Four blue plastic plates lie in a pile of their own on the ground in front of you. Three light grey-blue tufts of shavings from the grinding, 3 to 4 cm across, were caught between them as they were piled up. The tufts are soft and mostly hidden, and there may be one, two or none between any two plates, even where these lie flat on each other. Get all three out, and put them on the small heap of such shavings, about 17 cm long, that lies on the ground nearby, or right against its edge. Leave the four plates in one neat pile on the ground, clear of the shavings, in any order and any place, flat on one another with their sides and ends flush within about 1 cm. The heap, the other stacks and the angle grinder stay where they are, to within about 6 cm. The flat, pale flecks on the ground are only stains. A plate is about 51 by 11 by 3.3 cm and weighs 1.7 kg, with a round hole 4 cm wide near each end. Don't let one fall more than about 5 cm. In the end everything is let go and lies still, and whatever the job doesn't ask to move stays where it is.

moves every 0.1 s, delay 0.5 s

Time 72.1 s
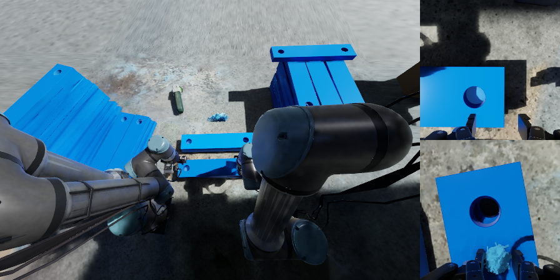C567 R540723300500600500484500401038 L446705303500600500400500497056

R500500499500500500473
R500500499500500500473
hold
R500500499500500500481
R500500500500500500490
R500500500500500500490
R500500500500500500490
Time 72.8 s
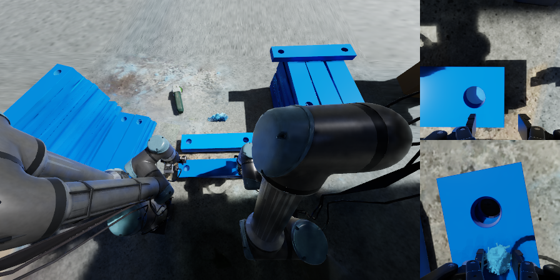C567 R540723300500600500484500401034 L446705303500600500400500497056

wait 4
R500492500
R500484500
R496466516
R493451532
R493457532
R494467525
R496479515
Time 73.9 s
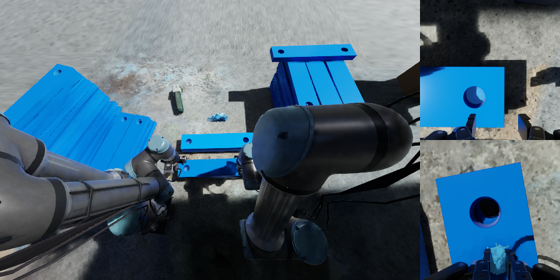C567 R540722300500600500484500401021 L446705303500600500400500497056

R498489508
R499494504
R499497502
R499498501
